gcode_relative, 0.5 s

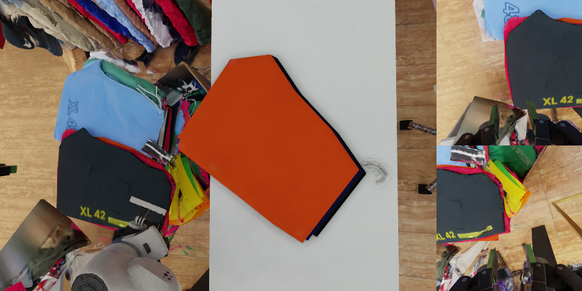R 351 297 272, 5 19 -98, -25 -95 -19, 43. L 513 801 254, 1 0 -100, -10 -99 0, 44. Camera 549 -97 1055, 4 26 -96, 1 -97 -26

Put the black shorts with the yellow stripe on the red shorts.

T1 G91 G1 X0.4 Y-0.4 Z0.8 A-0.1 B0.0 C0.0 S43.6
T2 G91 G1 X-0.5 Y0.8 Z0.7 A0.0 B0.0 C-0.2 S43.6
